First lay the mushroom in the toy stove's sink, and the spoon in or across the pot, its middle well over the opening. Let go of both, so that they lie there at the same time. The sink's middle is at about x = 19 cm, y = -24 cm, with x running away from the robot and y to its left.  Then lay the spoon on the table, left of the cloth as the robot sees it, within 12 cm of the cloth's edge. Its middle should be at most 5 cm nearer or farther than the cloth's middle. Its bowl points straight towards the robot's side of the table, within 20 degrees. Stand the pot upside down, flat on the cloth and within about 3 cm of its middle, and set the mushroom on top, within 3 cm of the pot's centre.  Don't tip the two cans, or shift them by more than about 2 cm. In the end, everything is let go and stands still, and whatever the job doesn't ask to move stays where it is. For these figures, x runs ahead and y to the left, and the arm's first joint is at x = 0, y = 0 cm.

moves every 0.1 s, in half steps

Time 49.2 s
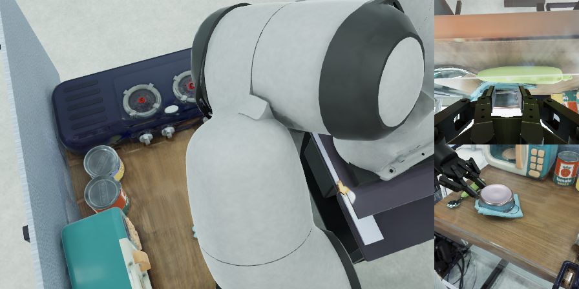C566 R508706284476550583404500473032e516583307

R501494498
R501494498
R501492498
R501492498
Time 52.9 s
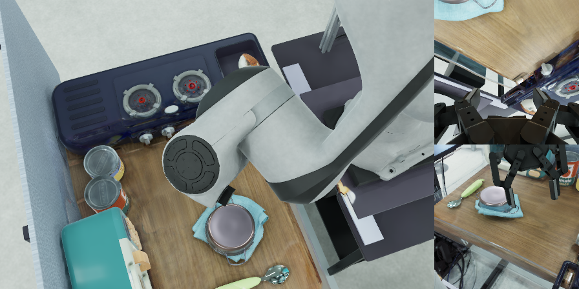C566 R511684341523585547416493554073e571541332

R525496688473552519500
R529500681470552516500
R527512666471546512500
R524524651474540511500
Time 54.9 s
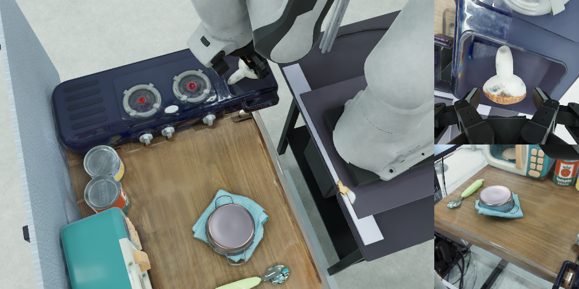C566 R517700390525595519441499581073e558543358

R503522497
R504520495
R501514496
R499508497
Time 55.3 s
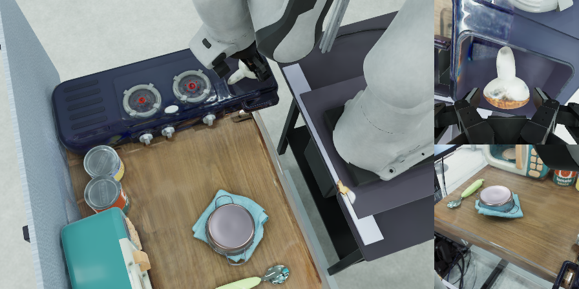C566 R518703389525595518442500582073e556544361

R496502499
R496498499
R498496499
R500494500
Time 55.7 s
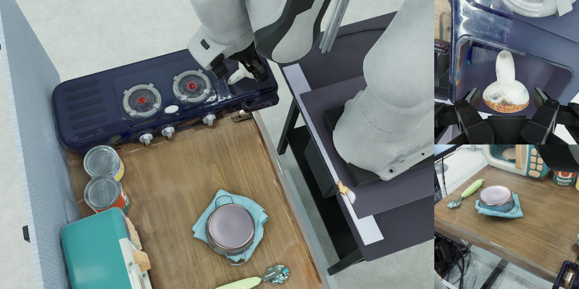C566 R517704389525595517442501582073e555544362

R502496501
R504496501
R504496501
R504496501
R504496501
R504496501
R504496501502500501460
R504498501502500501460
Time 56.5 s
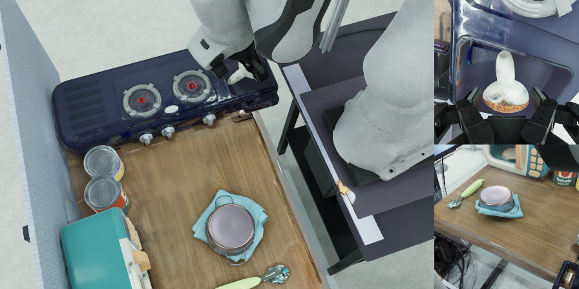C566 R517704389525595517442500582065e555544362

R504498501500500500460
R504500500500500500460
R504500500500500500460
R505500498500500500460
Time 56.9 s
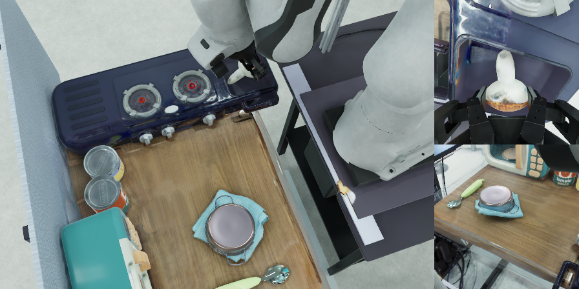C566 R517703389525595518442500582051e556544361

R503500499500500500460
hold
R500494500
R500486500
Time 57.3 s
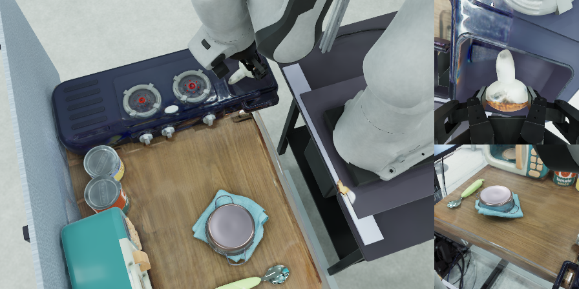C566 R518703389525595518442500582051e556544361

R501468498
R501450496
R501428481
R501410466
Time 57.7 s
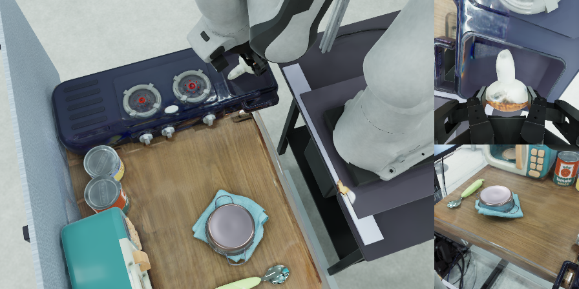C566 R517698389525595516445500583051e561542354

R496410428501494498490
R492416396503492499490
R490440361502492501490
R491460337500492500490
